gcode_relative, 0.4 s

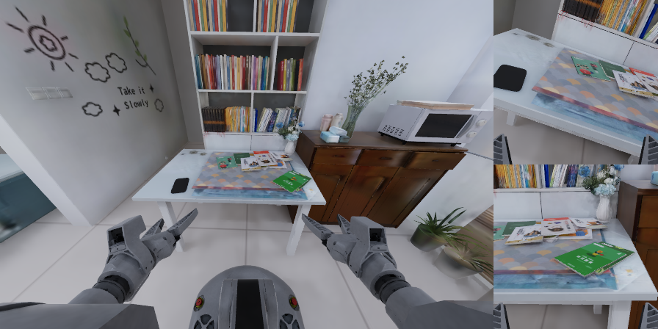R 219 -258 202, 94 -1 -34, -1 -100 -1, 119. L 217 253 202, 94 -2 -34, 9 -95 31, 119. Base. Camera -119 24 609, 87 -2 -49, -1 -100 2

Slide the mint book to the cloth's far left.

T1 G91 G1 X0.0 Y0.0 Z0.0 A0.0 B0.0 C0.0 S118.8
M100 (base) 20.6 0.0 0.0
